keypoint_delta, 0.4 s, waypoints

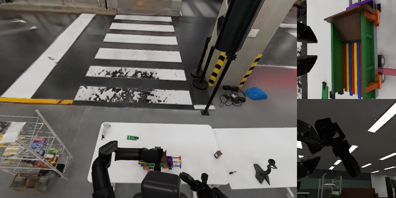R 290 1184 366, -80 -39 45, -37 92 14, 25. L 108 1192 558, 3 85 53, -100 1 4, 26. Camera 1398, 2 72 69, 100 -3 0

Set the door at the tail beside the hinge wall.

R500500500501496499498504501 L371551576499486522508486518
